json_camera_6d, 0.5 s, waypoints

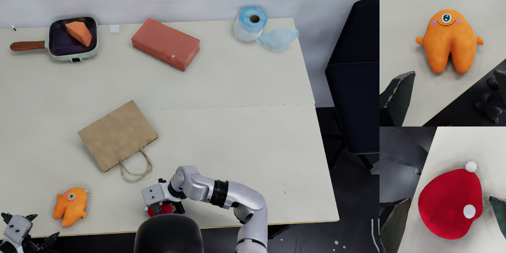R -83 241 936, -44 66 60, -38 -75 54, 80. L -398 273 881, 43 -30 85, 84 47 -26, 81. Camera 983, -1 -44 -90
{"right": {"position": [-0.083, 0.241, 0.936], "rotation": [-0.810, -0.010, -0.586, -0.383, -0.748, 0.542], "gripper": 0.080}, "left": {"position": [-0.398, 0.273, 0.881], "rotation": [0.325, -0.826, -0.460, 0.843, 0.474, -0.256], "gripper": 0.081}}

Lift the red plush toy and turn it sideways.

{"right": {"position": [-0.088, 0.250, 0.948], "rotation": [-0.817, -0.003, -0.576, -0.379, -0.750, 0.542], "gripper": 0.027}, "left": {"position": [-0.398, 0.273, 0.882], "rotation": [0.321, -0.829, -0.458, 0.845, 0.469, -0.258], "gripper": 0.082}}
